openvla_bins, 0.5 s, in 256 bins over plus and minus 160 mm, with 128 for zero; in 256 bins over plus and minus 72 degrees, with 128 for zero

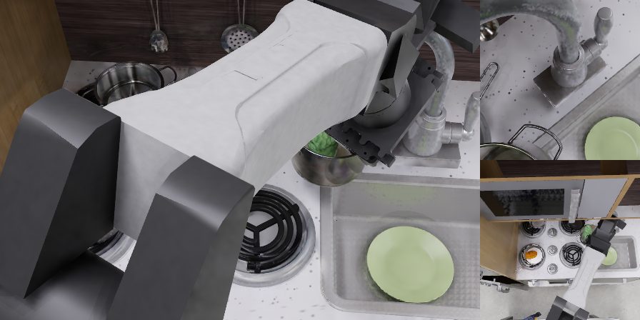R 126 -5 642, 34 17 92, 73 57 -37, 6. Camera 607, 0 -61 -80

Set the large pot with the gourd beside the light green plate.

135 139 152 127 134 134 0
